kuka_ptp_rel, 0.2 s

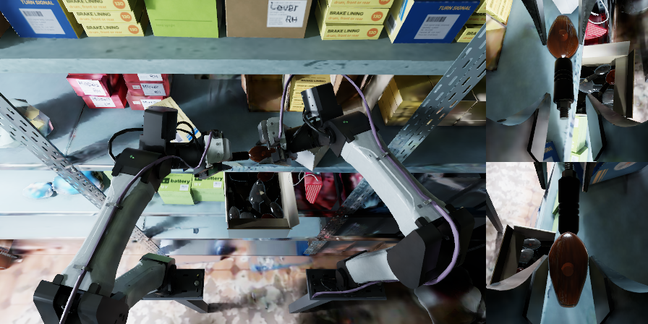R joints 23 82 78 -48 -53 -70, 275 -10 78, 2 88 -48, 93 16 34, 45. L joints -12 63 61 -40 53 59, 251 76 88, 27 -87 -40, -92 -12 -36, 40. Camera -119 41 679, 52 -1 -85, 0 -100 1

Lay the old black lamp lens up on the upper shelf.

R: GRIP(20.0)
L: PTP_REL {A1 -1.24, A2 0.30, A3 -0.44, A4 1.75, A5 -0.81, A6 -1.35}
L: GRIP(39.9)
